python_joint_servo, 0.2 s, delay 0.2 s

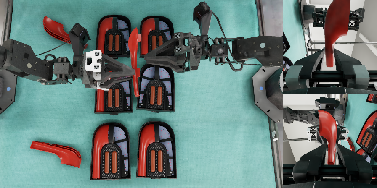R joints -10 -9 53 -19 -35 104, 31 -37 224, -3 98 -18, 2 -18 -98, 18. L joints -1 4 52 -1 -57 -92, -4 9 214, 0 -100 2, 4 2 100, 19. Camera -192 -10 791, 23 -1 -97, 1 -100 1
right.servo_j([-0.166, -0.164, 0.926, -0.335, -0.607, 1.807])
right.gripper.move(0.018)
left.servo_j([-0.020, 0.069, 0.900, -0.016, -0.991, -1.605])
left.gripper.move(0.019)

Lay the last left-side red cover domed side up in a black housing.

right.servo_j([-0.075, -0.661, 0.969, -0.153, 0.321, 1.706])
right.gripper.move(0.020)
left.servo_j([0.023, -0.016, 0.682, -0.143, -0.197, -1.486])
left.gripper.move(0.000)
